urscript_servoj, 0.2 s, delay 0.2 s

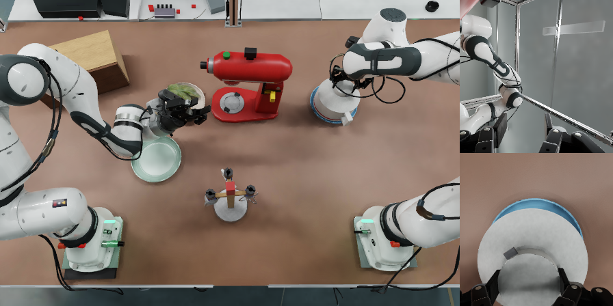R joints 24 9 -13 -131 5 140 27, 516 -419 138, 0 0 -100, -31 -95 0, 71. L joints 9 40 -31 -139 -101 69 87, 331 112 324, -5 -74 67, 5 67 74, 50. Camera -106 22 1058, 36 1 -93, 0 -100 -1
servoj([0.4268, 0.1609, -0.2286, -2.2904, 0.0835, 2.4411, 0.4652]) # right
rq_move(51) # right
servoj([0.1649, 0.6974, -0.5484, -2.4257, -1.7646, 1.1966, 1.5111]) # left
rq_move(111) # left

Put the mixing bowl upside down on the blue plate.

servoj([0.4218, 0.1798, -0.2238, -2.2725, 0.0656, 2.4391, 0.4873]) # right
rq_move(166) # right
